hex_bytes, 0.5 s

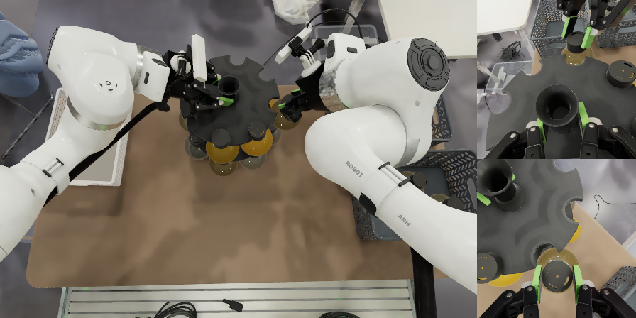R 119 618 348, -35 88 33, 67 -2 74, 41. L -30 615 371, 81 58 9, 9 3 -100, 38. Camera 862, 0 95 32, 100 0 0

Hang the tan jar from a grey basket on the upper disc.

89B78985B81C7F07B0A21800800800800800800BE6
